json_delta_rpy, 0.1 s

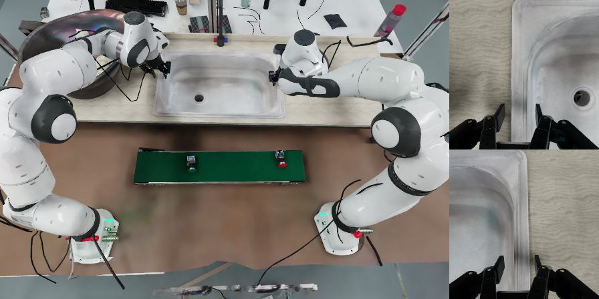R 599 -308 215, 26 -2 -96, -5 -100 0, 50. L 654 259 216, 16 -1 -99, -5 -100 0, 49. Camera -158 -7 1126, 42 -3 -91, -3 -100 2

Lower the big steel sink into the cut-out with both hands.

{"right": {"position": {"x": -0.1, "y": -0.4, "z": 10.6}}, "left": {"position": {"x": -0.4, "y": -1.2, "z": 11.0}}}
